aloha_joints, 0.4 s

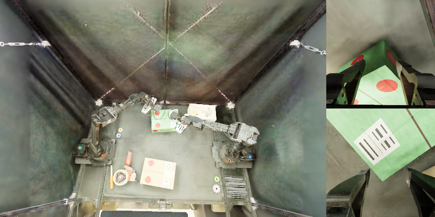R joints -29 5 24 -1 45 4, 193 -115 86, 13 21 -97, 85 -53 0, 53. L joints 47 27 -6 -16 67 84, 315 106 78, -14 -20 -97, 85 -53 -1, 54. Camera -175 8 1137, 44 0 -90, 2 -100 1
[0.813, 0.470, -0.112, -0.272, 1.177, 1.459, 0.98, -0.502, 0.090, 0.421, -0.010, 0.789, 0.071, 0.98]

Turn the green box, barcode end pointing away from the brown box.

[0.732, 0.306, 0.142, -0.265, 1.015, 1.204, 1.00, -0.544, 0.127, 0.387, 0.076, 0.805, -0.235, 1.00]
